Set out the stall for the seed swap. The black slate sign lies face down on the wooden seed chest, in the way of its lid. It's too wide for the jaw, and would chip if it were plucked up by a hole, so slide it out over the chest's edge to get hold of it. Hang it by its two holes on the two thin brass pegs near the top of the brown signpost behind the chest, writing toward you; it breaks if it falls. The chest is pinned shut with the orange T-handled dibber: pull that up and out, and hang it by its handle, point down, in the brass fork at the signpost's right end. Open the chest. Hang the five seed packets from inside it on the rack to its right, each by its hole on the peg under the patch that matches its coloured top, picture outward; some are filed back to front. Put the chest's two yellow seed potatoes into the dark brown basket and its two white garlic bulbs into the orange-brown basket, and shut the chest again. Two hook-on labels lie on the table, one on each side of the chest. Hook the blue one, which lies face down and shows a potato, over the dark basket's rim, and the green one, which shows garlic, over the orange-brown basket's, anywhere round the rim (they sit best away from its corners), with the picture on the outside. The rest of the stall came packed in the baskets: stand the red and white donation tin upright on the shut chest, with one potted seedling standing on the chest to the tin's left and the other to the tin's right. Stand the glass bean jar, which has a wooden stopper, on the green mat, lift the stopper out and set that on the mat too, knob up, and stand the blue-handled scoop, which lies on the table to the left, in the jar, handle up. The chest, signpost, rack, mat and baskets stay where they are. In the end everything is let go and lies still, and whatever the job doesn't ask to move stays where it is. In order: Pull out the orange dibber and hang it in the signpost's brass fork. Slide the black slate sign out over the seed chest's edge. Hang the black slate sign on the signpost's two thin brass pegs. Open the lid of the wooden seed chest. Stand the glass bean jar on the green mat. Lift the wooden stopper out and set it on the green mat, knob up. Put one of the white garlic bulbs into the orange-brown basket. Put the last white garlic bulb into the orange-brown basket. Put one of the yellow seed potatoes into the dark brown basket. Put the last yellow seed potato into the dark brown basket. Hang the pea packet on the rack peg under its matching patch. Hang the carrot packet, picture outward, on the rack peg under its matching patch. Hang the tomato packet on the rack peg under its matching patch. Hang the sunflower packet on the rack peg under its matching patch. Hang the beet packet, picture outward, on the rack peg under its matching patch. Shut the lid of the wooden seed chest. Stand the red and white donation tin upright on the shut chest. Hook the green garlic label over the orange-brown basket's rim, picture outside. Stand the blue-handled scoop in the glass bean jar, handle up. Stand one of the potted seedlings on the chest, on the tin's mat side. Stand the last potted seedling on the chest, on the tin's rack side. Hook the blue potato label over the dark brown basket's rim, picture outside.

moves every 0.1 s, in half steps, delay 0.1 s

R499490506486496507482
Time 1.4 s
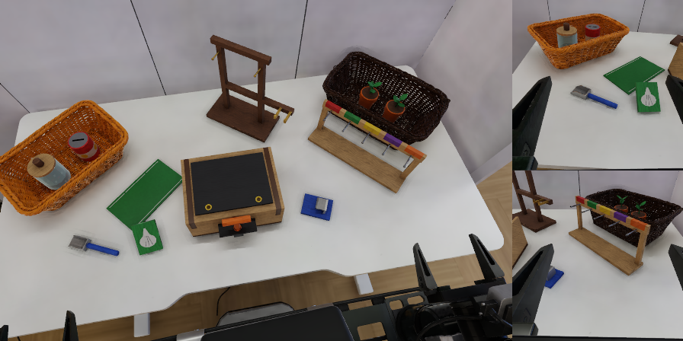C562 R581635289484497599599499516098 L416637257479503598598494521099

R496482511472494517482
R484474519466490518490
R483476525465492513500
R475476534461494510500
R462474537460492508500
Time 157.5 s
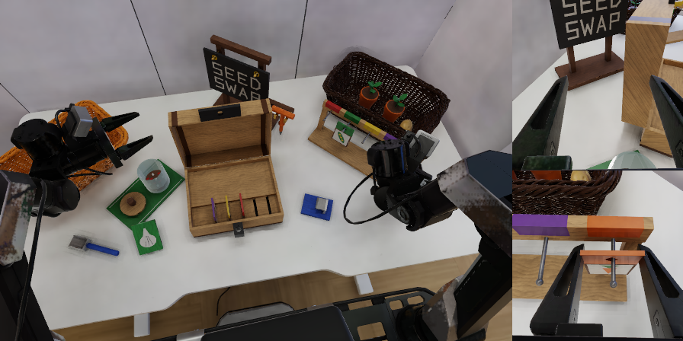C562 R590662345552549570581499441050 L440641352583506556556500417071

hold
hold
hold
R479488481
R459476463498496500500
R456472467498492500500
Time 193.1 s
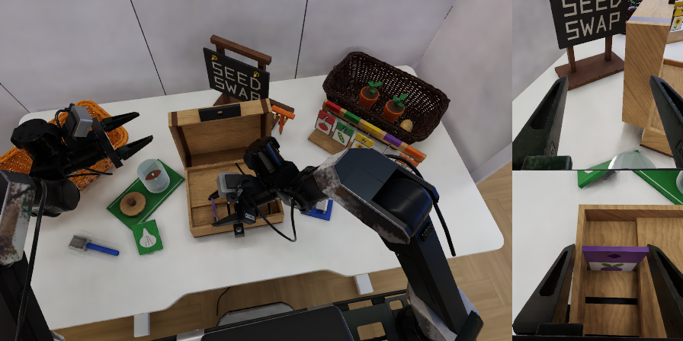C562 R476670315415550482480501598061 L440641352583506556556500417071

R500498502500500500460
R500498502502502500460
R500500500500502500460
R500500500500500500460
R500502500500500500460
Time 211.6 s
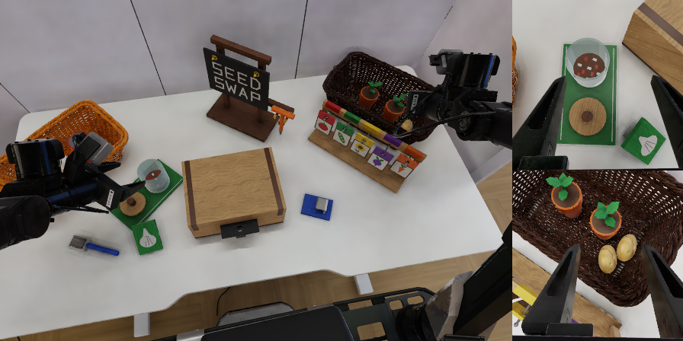C562 R594643374505567574600500493053 L433650328542566562583500444073

L443504531
L425506540
L450508525
L452510525
L445516530
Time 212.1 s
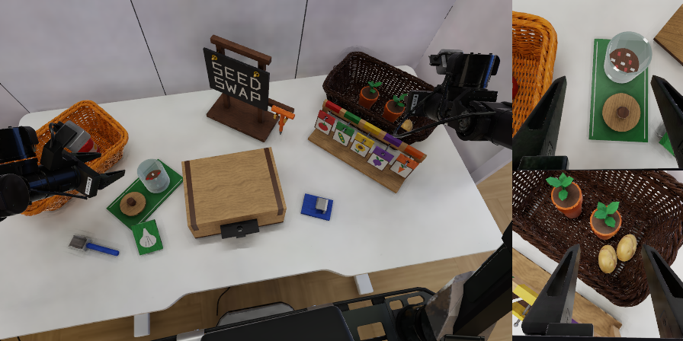C562 R594643374505567574600500493053 L422651335542566562583500444073

L427518538
L451516523
L452518523
L447522530
L431528537
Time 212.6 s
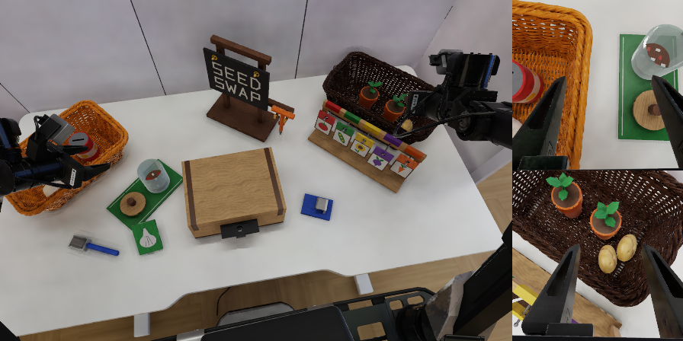C562 R594643374505567574600500493053 L411654342543566562582501443073

L453524521
L453522521
L447522528
L436526532
L453526519
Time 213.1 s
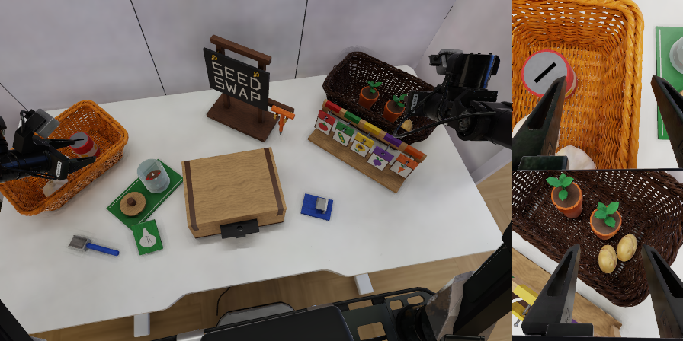C562 R594643374505567574600500493053 L399660348542566562582501443073

L462518517
L466514516
L466512518
L471514512
L476512509
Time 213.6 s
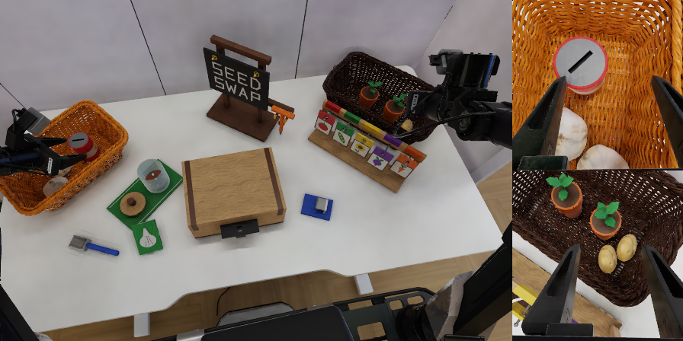C562 R594643374505567574600500493053 L391664353542566562583500444073

L478508508
L480506506
L482506507
L482506507
L481508504
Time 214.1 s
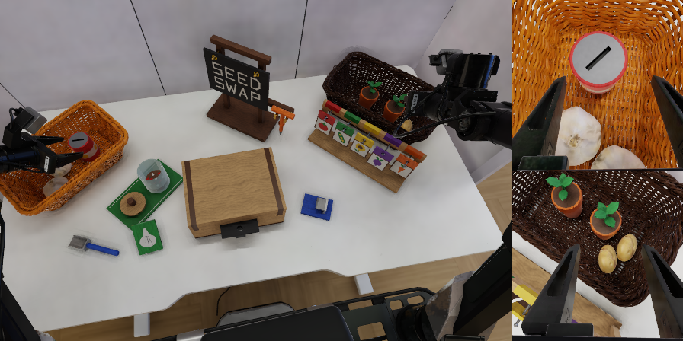C562 R594643374505567574600500493053 L388666355542566562583500444073

L485506501
L490502500
L494498499
L496498499
L496500499
